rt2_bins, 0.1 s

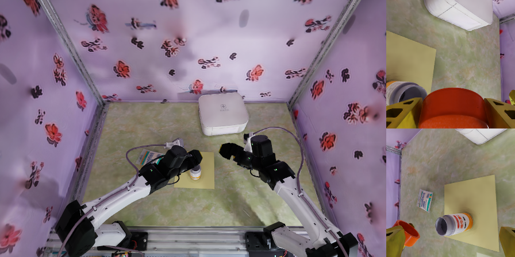R 305 -133 217, 56 55 -62, -1 -74 -67, 84. L 295 12 194, 60 -54 -60, 6 -71 70, 51. Camera -83 17 985, 55 0 -83, 0 -100 0

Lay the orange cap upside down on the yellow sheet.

0 130 128 134 136 141 127 23 129 123 129 121 116 122 151
